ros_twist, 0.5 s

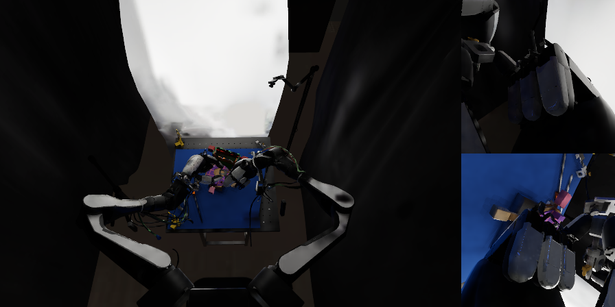R 362 -5 169, -18 98 4, -41 -12 90, 11, tips 47 92 64, 49 54 69, 27 75 4, 40 74 -11, 54 71 -26. L 405 14 195, -13 -99 7, 91 -9 40, 26, tips 30 -101 71, 28 -51 74, 13 -73 13, 26 -76 -3, 41 -77 -15. Camera -139 -24 1206, 53 0 -85, 0 -100 0

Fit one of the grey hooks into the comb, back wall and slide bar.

right_twist: {linear: {x: 0.000, y: 0.000, z: 0.000}, angular: {x: 0.00, y: 0.00, z: 0.00}}
right_gripper: {position: 0.000}
right_thumb: {thumb_x: 0.000, thumb_y: 0.000, thumb_z: 0.000}
right_index: {index_x: 0.000, index_y: 0.000, index_z: 0.000}
right_middle: {middle_x: 0.000, middle_y: 0.000, middle_z: 0.000}
right_ring: {ring_x: 0.000, ring_y: 0.000, ring_z: 0.000}
right_little: {little_x: 0.000, little_y: 0.000, little_z: 0.000}
left_twist: {linear: {x: 0.000, y: 0.000, z: 0.000}, angular: {x: 0.00, y: 0.00, z: 0.01}}
left_gripper: {position: 0.000}
left_thumb: {thumb_x: 0.001, thumb_y: 0.004, thumb_z: -0.001}
left_index: {index_x: 0.000, index_y: -0.003, index_z: -0.001}
left_middle: {middle_x: 0.000, middle_y: 0.000, middle_z: 0.000}
left_ring: {ring_x: 0.000, ring_y: 0.000, ring_z: 0.000}
left_little: {little_x: 0.000, little_y: 0.000, little_z: 0.000}
